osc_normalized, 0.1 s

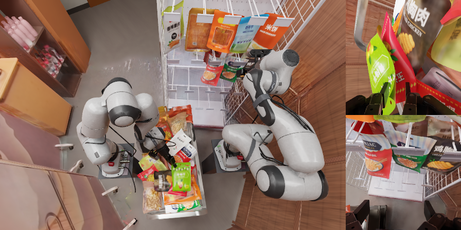R 354 -453 516, 49 2 -87, 0 -100 -3, 88. L -91 -11 105, -68 -48 -56, 36 45 -82, 30. Camera -244 9 1275, 42 -3 -91, -5 -100 1

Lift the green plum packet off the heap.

[0.000, 0.000, 0.000, 0.000, 0.000, 0.000, -1.00, 0.000, 0.000, 0.000, 0.000, 0.000, 0.000, 0.33]
